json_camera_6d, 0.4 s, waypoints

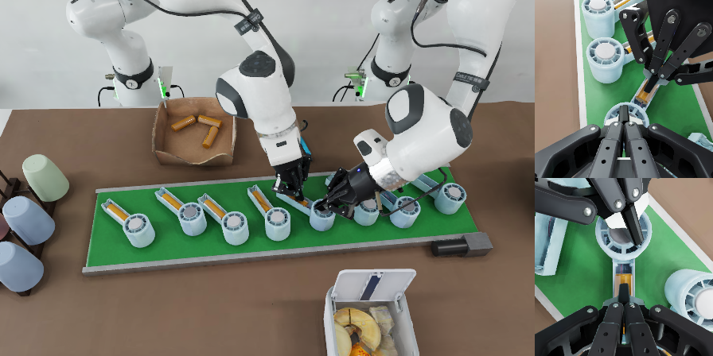R 75 43 972, 27 73 63, -59 64 -49, 0. L 123 64 929, -61 44 66, 6 -80 60, 0. Camera 880, 2 -59 -80
{"right": {"position": [0.075, 0.043, 0.972], "rotation": [0.762, 0.236, -0.603, -0.587, 0.645, -0.489], "gripper": 0.000}, "left": {"position": [0.123, 0.064, 0.929], "rotation": [-0.790, -0.401, -0.464, 0.056, -0.801, 0.596], "gripper": 0.000}}

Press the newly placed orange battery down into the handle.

{"right": {"position": [0.069, 0.057, 0.999], "rotation": [0.759, 0.226, -0.610, -0.586, 0.644, -0.491], "gripper": 0.000}, "left": {"position": [0.126, 0.067, 0.938], "rotation": [-0.802, -0.390, -0.453, 0.056, -0.804, 0.592], "gripper": 0.000}}
